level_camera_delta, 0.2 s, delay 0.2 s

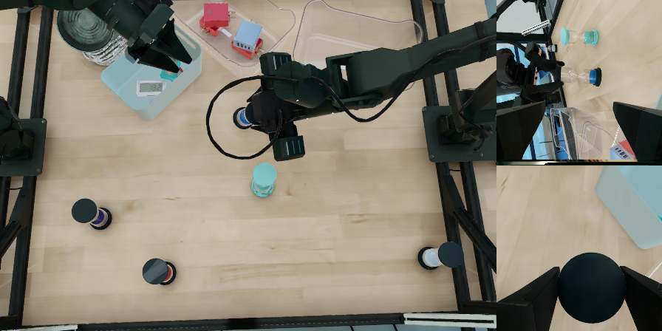R 19 768 319, -68 72 13, -15 -31 94, 46. L -122 731 402, 75 47 -47, -41 88 23, 76. Camera 909, 1 96 27, 100 -1 0

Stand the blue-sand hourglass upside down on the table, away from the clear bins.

R504475493522485519454 L511497482472476494501
